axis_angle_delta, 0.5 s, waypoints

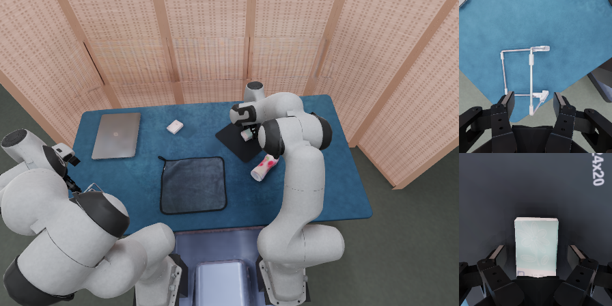R 658 -185 24, -3 1 -100, -89 -46 2, 77. L 286 545 241, 0 0 -100, -62 -78 0, 51. Camera -183 -26 1176, 53 -3 -85, -6 -100 0

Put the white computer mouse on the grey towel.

right position: 0.4 0.3 0.0; rotation: -0.55 -0.77 0.32 1.7; gripper: 8.5
left position: 0.0 0.0 0.0; gripper: 5.1
